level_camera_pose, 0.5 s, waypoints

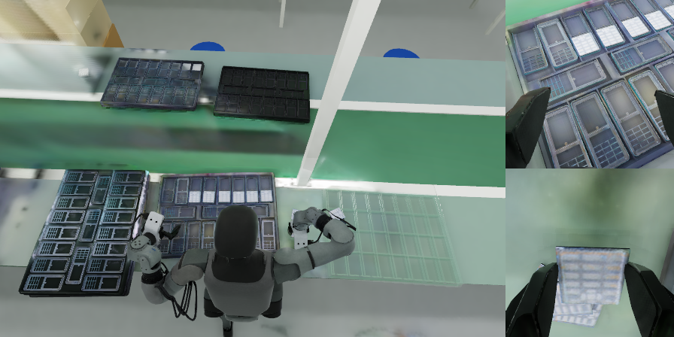R 199 1124 344, 6 100 0, -100 6 3, 46. L -294 999 343, 34 59 74, 91 0 -41, 82. Camera 1167, 1 87 50, 100 -2 0
R550781336506600500400506503046 L427750336534559574591500459082

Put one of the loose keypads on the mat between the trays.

R549782334505600500400505503035
